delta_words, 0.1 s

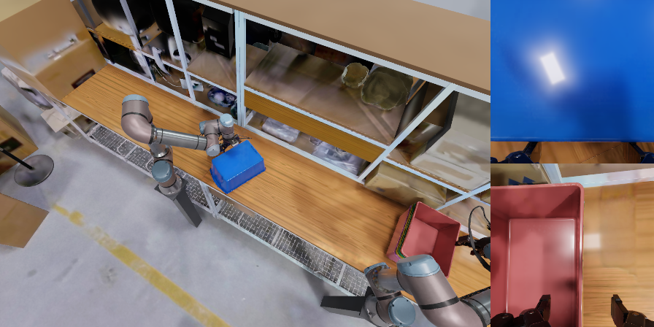R 1064 1212 197, -4 100 8, 82 8 -56, 68. L -105 1358 857, 0 100 0, -82 0 -57, 88. Camera 1479, 0 88 48, 100 0 0

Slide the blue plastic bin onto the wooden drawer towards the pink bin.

R right 0 tipaway 0 open 1 L right 20 up 1 near 16 cw 3
